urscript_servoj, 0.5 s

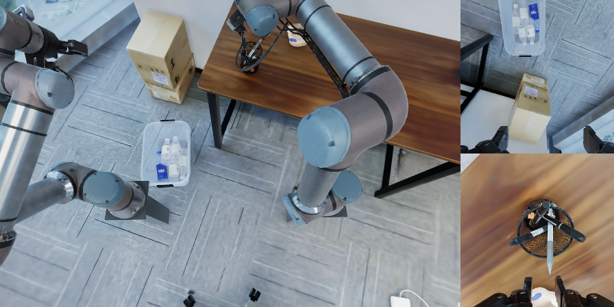R joints 113 -78 80 -100 -113 80, 551 -141 174, 26 -32 -91, 84 54 5, 30. L joints 72 -126 111 -103 -81 -16, 378 472 267, 49 0 -87, -1 100 -1, 88. Camera -201 -16 909, 35 0 -94, -1 -100 0
servoj([1.9728, -1.3545, 1.3984, -1.7394, -1.9689, 1.3946]) # right
rq_move(169) # right
servoj([1.2624, -2.1940, 1.9340, -1.7901, -1.4197, -0.2735]) # left
rq_move(0) # left

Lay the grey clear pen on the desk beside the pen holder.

servoj([1.9933, -1.2985, 1.3450, -1.7089, -1.9746, 1.4730]) # right
rq_move(167) # right
